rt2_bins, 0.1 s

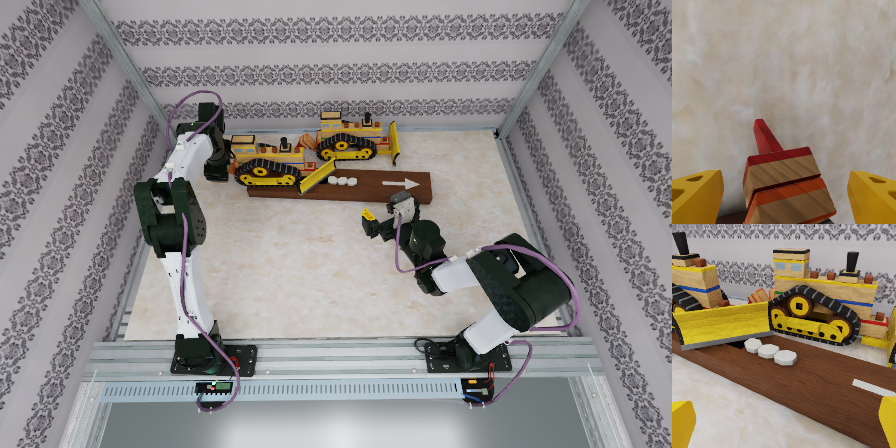R 358 -117 131, 89 44 -10, 44 -90 1, 93. L 537 355 90, 38 22 -90, 92 -3 38, 63. Camera -102 2 848, 49 1 -87, -1 -100 -1

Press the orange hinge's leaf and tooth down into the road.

0 128 128 128 128 128 128 1 128 128 128 120 128 126 82
